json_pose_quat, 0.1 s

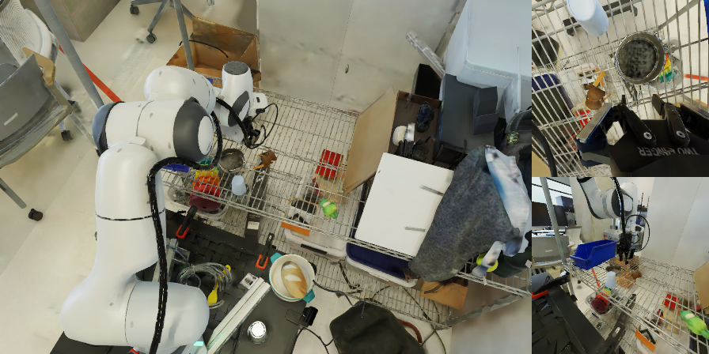R 656 119 27, -1 -1 -100, 19 98 -1, 53. Camera -24 -260 1096, 47 20 -86, 40 -92 0
{"arm": {"position": [0.656, 0.119, 0.027], "rotation": [0.004, -0.097, -0.995, 0.004], "gripper": 0.053}}

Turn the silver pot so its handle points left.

{"arm": {"position": [0.665, 0.121, -0.006], "rotation": [0.002, -0.119, -0.993, 0.000], "gripper": 0.054}}
